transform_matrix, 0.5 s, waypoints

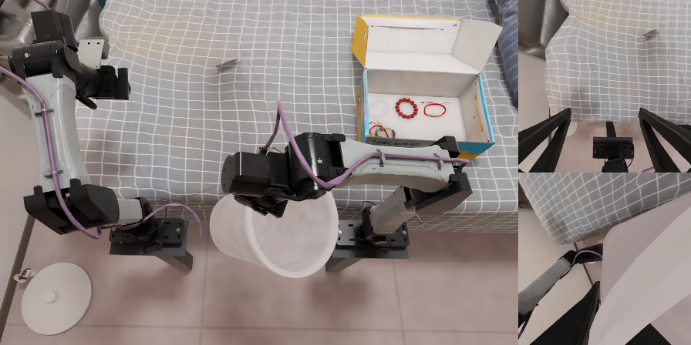R 8 26 823, 14 41 -90, -33 -84 -43, 10. L 270 357 827, 46 1 -89, 2 -100 0, 90. Camera -212 -4 1470, 39 1 -92, 1 -100 0
right matrix: 0.935 -0.326 0.139 0.008 -0.354 -0.839 0.412 0.026 -0.017 -0.435 -0.900 0.823; gripper: 0.010
left matrix: 0.888 0.019 0.459 0.270 0.016 -1.000 0.009 0.357 0.459 -0.001 -0.888 0.827; gripper: 0.090

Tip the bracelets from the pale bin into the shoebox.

right matrix: 0.935 -0.351 0.057 -0.006 -0.350 -0.878 0.328 0.014 -0.065 -0.326 -0.943 0.809; gripper: 0.000
left matrix: 0.888 0.019 0.459 0.270 0.016 -1.000 0.009 0.357 0.459 -0.001 -0.889 0.827
